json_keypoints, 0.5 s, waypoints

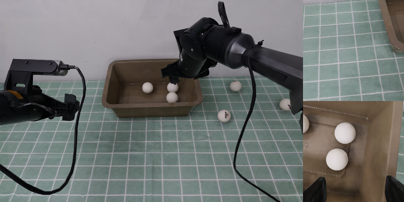R 493 -66 151, 49 1 -87, 18 -98 10, 53. L 355 258 191, 70 -8 -71, -11 -99 1, 99. Camera 10 22 557, 69 2 -72, 0 -100 -3
{"right": {"points": [433.7, -67.4, 254.9, 486.1, -30.6, 147.0, 499.6, -102.3, 154.0]}, "left": {"points": [271.2, 268.0, 276.4, 348.3, 198.7, 191.5, 361.7, 317.2, 190.7]}}

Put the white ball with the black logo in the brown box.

{"right": {"points": [372.1, -195.3, 227.2, 415.2, -143.2, 119.1, 434.0, -227.1, 120.4]}, "left": {"points": [271.4, 267.7, 276.3, 348.4, 198.2, 191.0, 362.0, 317.8, 190.8]}}
